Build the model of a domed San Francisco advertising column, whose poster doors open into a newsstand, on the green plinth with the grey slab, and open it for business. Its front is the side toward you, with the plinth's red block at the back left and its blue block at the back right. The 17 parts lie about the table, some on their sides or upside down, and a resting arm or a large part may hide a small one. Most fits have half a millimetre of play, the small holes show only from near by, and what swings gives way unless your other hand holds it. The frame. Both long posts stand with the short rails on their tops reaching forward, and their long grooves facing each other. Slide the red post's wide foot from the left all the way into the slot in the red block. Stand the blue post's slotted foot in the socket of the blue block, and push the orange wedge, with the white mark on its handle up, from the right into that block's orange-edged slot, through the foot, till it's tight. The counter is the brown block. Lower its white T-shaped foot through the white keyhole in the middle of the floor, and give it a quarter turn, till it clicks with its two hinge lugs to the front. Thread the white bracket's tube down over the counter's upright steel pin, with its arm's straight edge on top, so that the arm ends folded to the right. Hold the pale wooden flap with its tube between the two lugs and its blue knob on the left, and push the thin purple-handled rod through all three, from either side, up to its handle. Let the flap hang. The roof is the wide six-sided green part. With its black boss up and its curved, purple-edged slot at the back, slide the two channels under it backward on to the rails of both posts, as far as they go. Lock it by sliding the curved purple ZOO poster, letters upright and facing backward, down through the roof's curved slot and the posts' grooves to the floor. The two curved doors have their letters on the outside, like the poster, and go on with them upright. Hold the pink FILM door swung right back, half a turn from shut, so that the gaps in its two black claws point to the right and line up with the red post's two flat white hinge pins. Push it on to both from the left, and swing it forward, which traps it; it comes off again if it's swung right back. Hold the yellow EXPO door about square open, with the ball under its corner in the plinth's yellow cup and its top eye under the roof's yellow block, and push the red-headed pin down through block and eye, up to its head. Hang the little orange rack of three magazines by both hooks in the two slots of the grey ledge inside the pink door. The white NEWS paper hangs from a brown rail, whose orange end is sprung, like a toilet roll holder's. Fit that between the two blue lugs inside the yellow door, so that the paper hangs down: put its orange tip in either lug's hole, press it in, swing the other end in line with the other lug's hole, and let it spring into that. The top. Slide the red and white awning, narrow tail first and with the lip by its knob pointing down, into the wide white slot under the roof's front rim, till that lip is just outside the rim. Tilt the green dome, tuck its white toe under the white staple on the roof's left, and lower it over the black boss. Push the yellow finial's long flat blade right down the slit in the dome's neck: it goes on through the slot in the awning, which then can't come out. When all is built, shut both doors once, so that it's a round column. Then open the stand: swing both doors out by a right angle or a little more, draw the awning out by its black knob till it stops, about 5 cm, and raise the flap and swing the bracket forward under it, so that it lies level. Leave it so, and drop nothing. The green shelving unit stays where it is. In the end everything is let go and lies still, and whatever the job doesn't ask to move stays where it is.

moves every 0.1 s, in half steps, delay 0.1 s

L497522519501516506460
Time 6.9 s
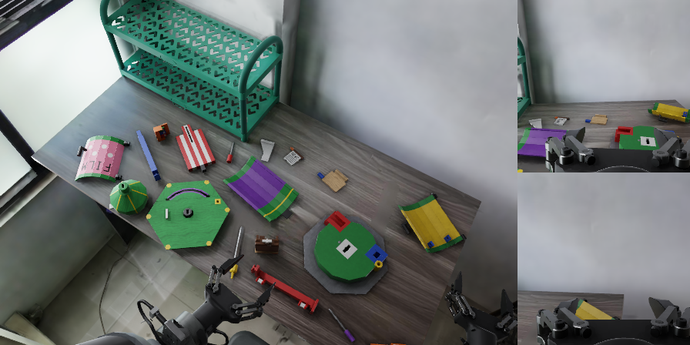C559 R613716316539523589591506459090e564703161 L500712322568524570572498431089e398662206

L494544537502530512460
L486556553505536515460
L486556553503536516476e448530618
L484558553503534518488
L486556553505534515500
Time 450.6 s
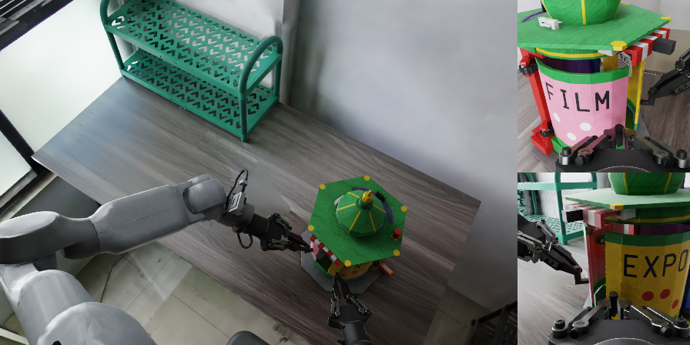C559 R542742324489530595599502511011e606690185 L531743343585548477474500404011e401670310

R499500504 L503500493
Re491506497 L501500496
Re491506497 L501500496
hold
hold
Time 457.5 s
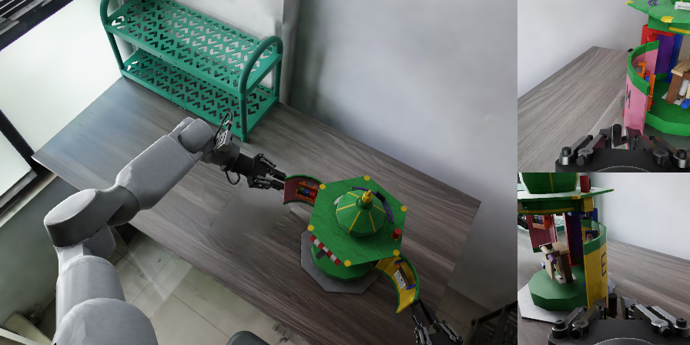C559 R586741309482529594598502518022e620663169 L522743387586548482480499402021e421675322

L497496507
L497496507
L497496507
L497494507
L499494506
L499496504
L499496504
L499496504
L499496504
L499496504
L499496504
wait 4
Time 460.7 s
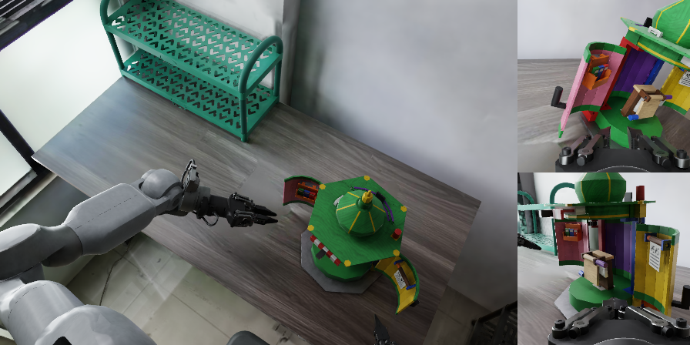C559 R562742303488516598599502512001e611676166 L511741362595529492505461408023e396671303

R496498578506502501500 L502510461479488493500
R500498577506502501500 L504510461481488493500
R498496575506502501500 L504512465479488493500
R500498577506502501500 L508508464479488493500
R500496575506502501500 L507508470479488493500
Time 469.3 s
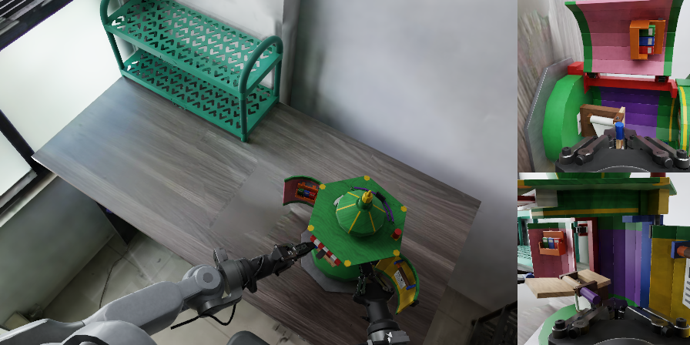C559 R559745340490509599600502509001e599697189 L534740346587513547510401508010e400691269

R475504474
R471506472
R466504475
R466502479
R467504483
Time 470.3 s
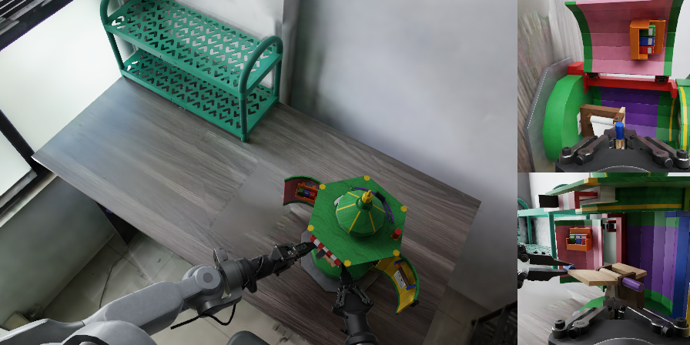C559 R546746333491509599600501509001e595699186 L534740346587513547510401508010e400691269

R463502508e474518504
R465502512
R470500515
R468500517
R481496493
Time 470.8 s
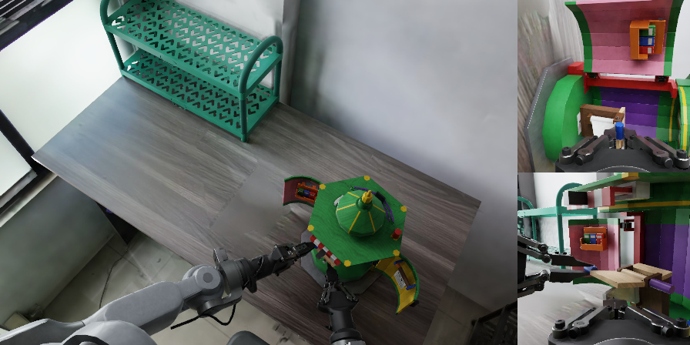C559 R538747336490510599600502509001e590702188 L534740346587513547510401508010e400691269

R492492473
R497498470
R499500472
R502498473
R502500475
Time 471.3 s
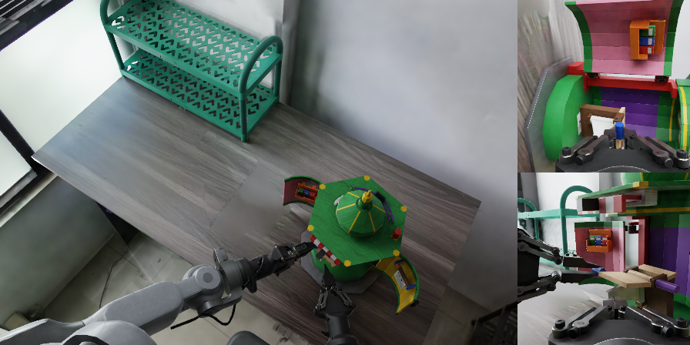C559 R537745331490509599600502509001e590702185 L534740346587513547510401508010e400691269

R503500479
R501498482
R501498482
R501500482
R501500482
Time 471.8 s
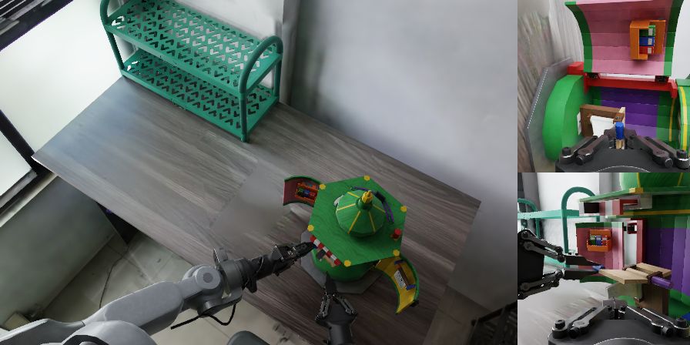C559 R537745327490509599600502509001e592700182 L534740346587513547510401508010e400691269

R500500488
R499500494
hold
hold
L500506500
L500512500
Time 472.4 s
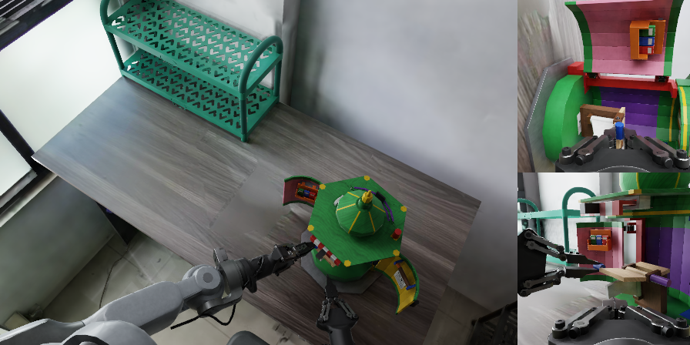C559 R537745325490509599600502510001e592699181 L534740346587513547510401508010e400691269

L498512500
L500512500
L500514500
L500514500
L500508500
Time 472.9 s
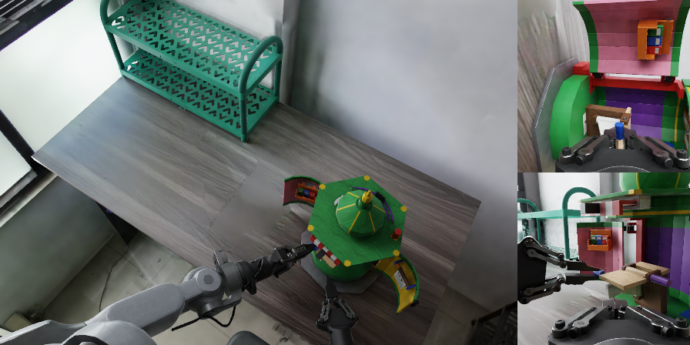C559 R537745325490509599600502510001e592699181 L534742346587512547510401508010e401692269

L500504500
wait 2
L500502500500500502514
L500502500500500502514
L500500500500500500512
hold
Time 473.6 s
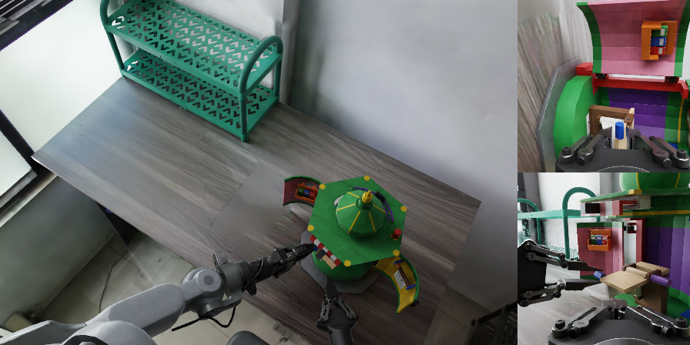C559 R537745325490509599600502510001e593699180 L534744346587513547511401508021e401692269

hold
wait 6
R504474485496494501500 L485496492
R506448473489488498500 L467492483
R513434466489488496500 L456494479
R518414461487484496500 L462466466503500495500
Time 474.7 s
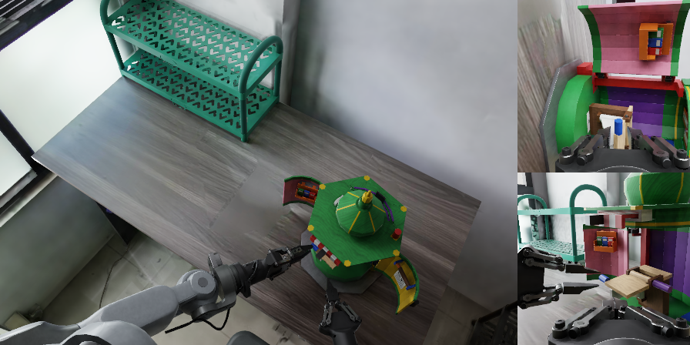C559 R537739321485515598599502515001e598693177 L529743344587513547510401508023e397689267

R519406452481478495500 L468440452509500491500
R525392451482478491500 L481422442512500488500
R525392451482478491500 L489418443512500486500
R520394450483480493500 L495412442512500484500e477472455
R525392453487482492500e547390466 L493412444514500486500e480474453
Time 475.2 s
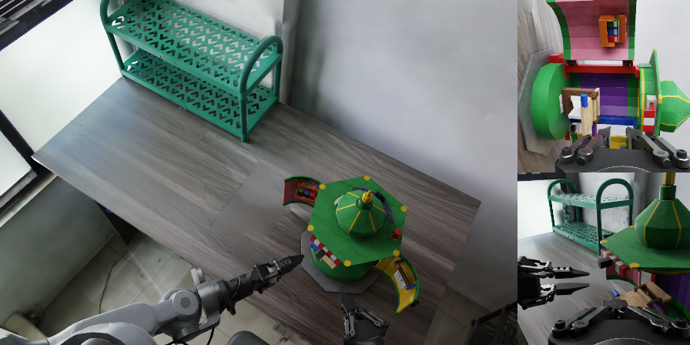C559 R540717308468533589595503532001e615672170 L523726332588500548501400499023e389680261

R518432473493488493500 L497446468507498491500
R515474494501496496500 L498482490
R504498501
hold
hold
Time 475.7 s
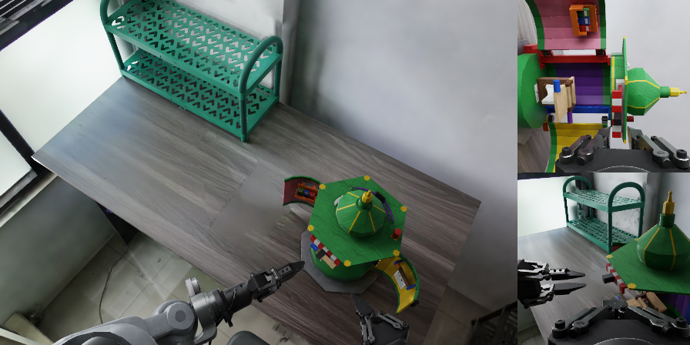C559 R543706303463537585592502539001e621660166 L523717326588494548496400495023e387678256

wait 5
L516500510
L529500518
L536498521
L529500516
L524500512
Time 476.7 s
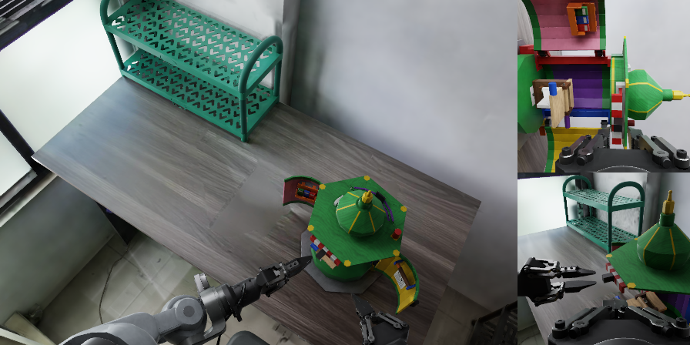C559 R543706304463537585592502539001e621660166 L528717329587494548496400495023e390682257

L515500508
L513500506
L513500506
L515500508
L515500508
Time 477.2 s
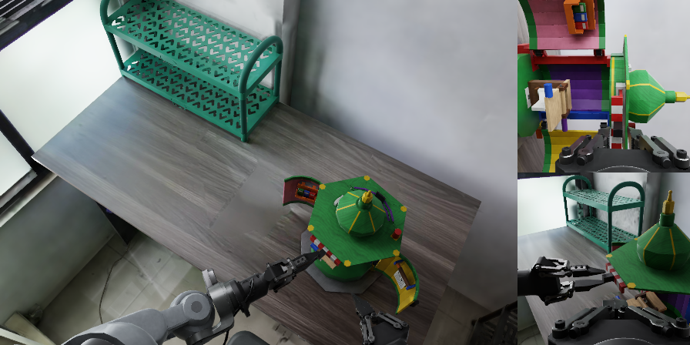C559 R543706304463537585592502539001e621660166 L532717331587494548495400495023e393685258

L513500506
L511500504
L509502503
L504502501
hold
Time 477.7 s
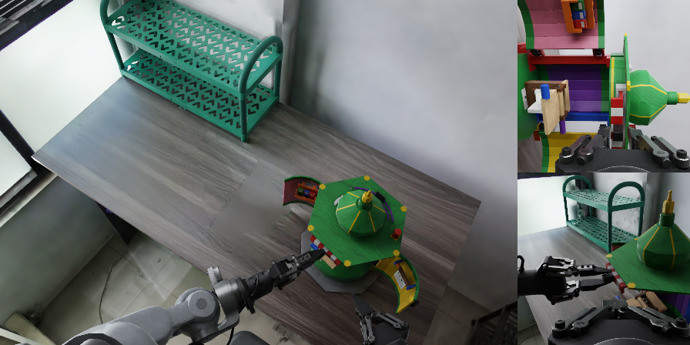C559 R543706304463537585592502539001e621660166 L534717332587494548495400495023e394687259

hold
hold
L502500500502500500476
L502500500502500500476
L500500500500500500486
L500498500500500500489
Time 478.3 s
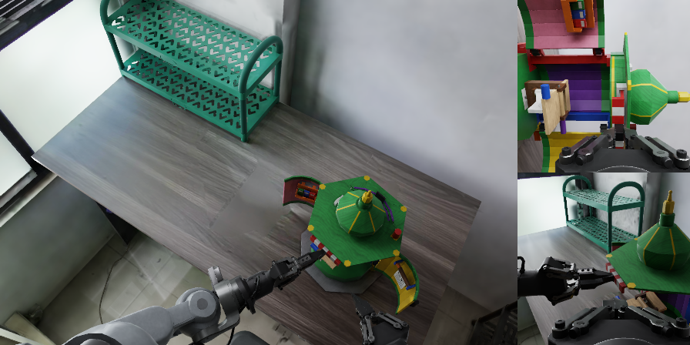C559 R543706304463537585592502539001e621660166 L534717332587493548495400495012e394687259

L500498500500500500489
L500498500500500500489
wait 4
L491500491
L483500484
L479502481
L479500481
L478500479
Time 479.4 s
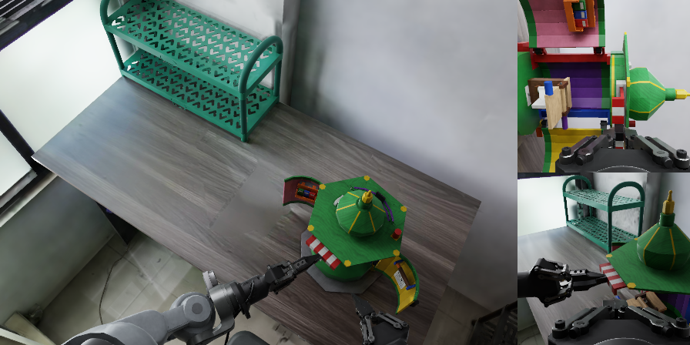C559 R543706304463537585592502539001e621660166 L531717330587493548495400495012e392684258

L479500481
L486500488
L490500489
L488500490
L488502490
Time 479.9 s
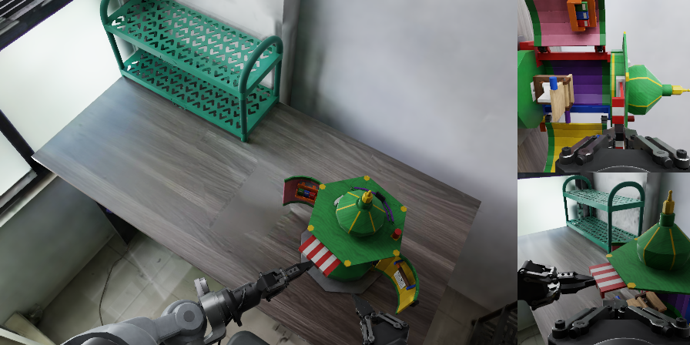C559 R543706304463537585592502539001e621660166 L527717326587493548495400495012e389680256

L491500491
L493500493
L493500493
L491500493
L491500491
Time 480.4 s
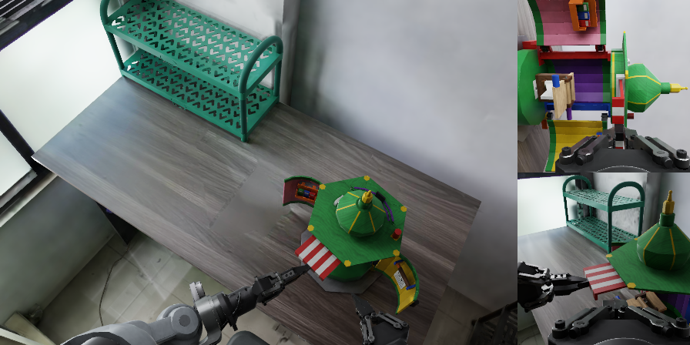C559 R543706304463537585592502539001e621660166 L525717324587493548495400495012e388679255

L495500495
hold
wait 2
L498500498
L497500496
L495500497
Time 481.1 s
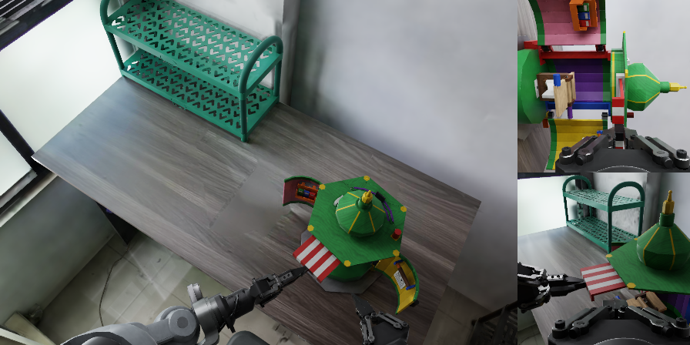C559 R543706304463537585592502539001e621660166 L524717323587494548496400495012e387678254

L500500500
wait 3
L502500502500500500515
L502500502500500500515
L500500500500500500513
hold
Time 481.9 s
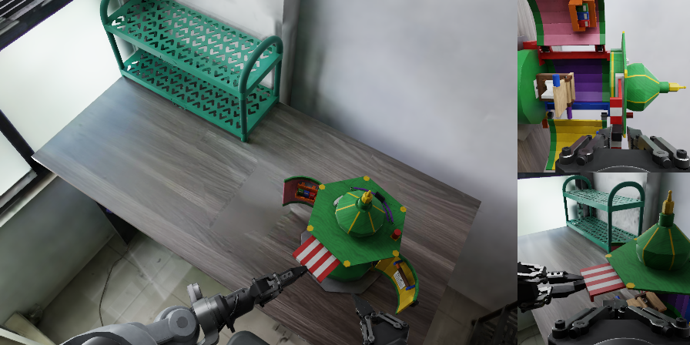C559 R543706304463537585592502539001e621659166 L524717323587493548496400494025e387677254

hold
hold
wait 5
R523504480498500498539 L480502489
R543506463495500497539 L462502480
R552512457493502495528 L458504480
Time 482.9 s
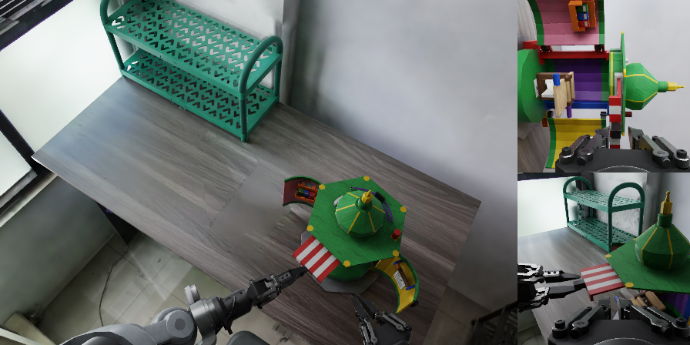C559 R545706302463538585592503539021e621656165 L521717322587493548495400494025e386676254

R532510471495502497509 L476502490
R524510476 L481500493
R522506476498500498500 L478500491
R526510475 L478502491
R521506480496500499500 L483502495
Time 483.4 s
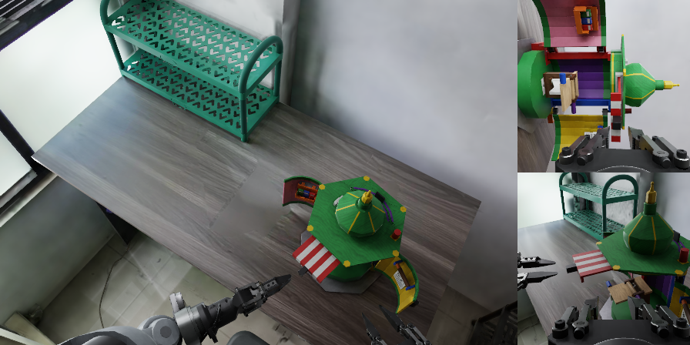C559 R552707295464540584592502538039e623642160 L515718318588493548495400494025e382670252

R518506485 L485500496
R516504489 L487500496
R514506488 L489500496
R514506488 L489500498
R514506486496500499500 L489500498
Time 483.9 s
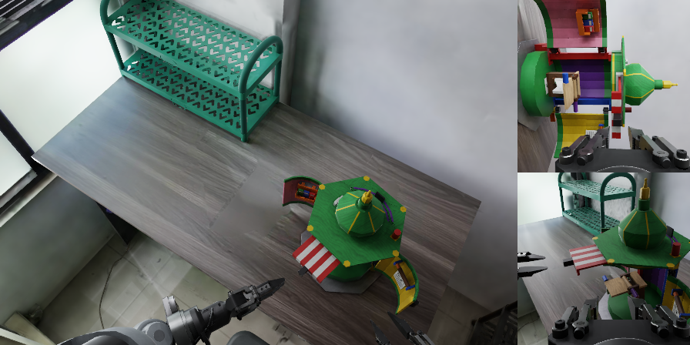C559 R556707292464541584592502538039e623636159 L512718316588493548496400495025e381667252

R510506488 L492500499
R505502495 L496500501
hold
hold
hold
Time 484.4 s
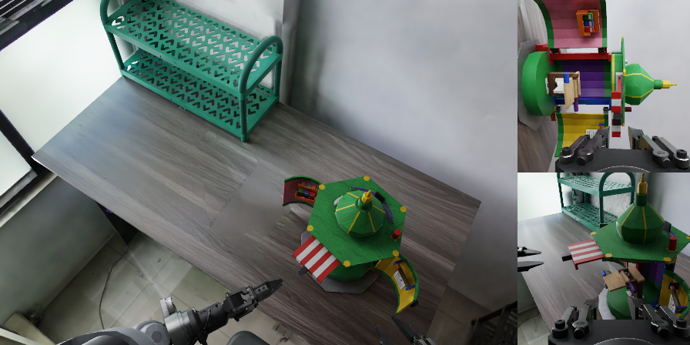C559 R558708291464543583592502538039e623633158 L511718316588494548496400495025e380666251

hold
hold
hold
hold
hold
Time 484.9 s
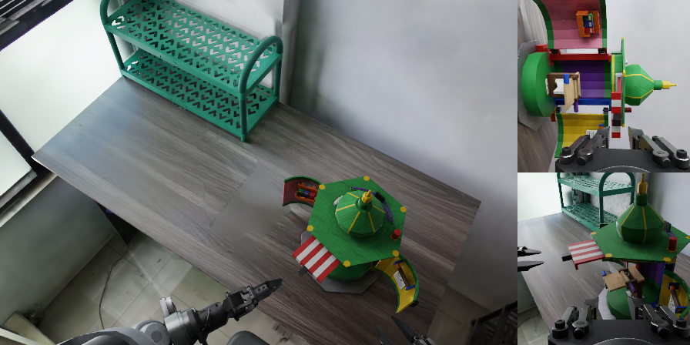C559 R558708291464543583592502538039e623633158 L511718316587494548496400495025e380666251

hold
hold
hold
hold
hold
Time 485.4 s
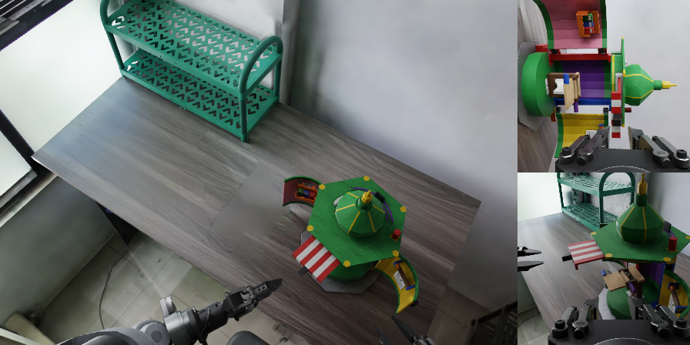C559 R558708291464543583592502538039e623633158 L511718316587494548496400495025e380666251

done
